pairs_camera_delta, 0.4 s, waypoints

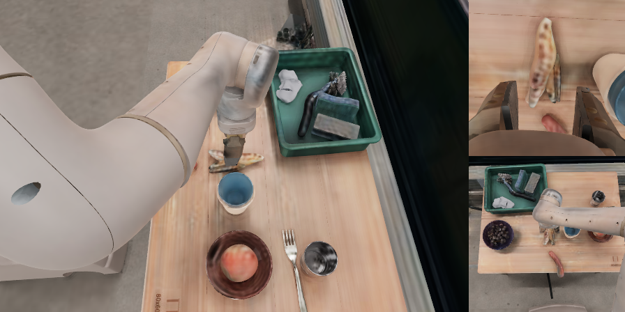R -8 -19 757, -4 45 89, 7 89 -45, 73. Camera 754, 0 -45 -89

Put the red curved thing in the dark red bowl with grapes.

position x=-29 y=-10 z=-38 rotation rx=-0.5 ry=-6.3 rz=-3.6 grip=+10
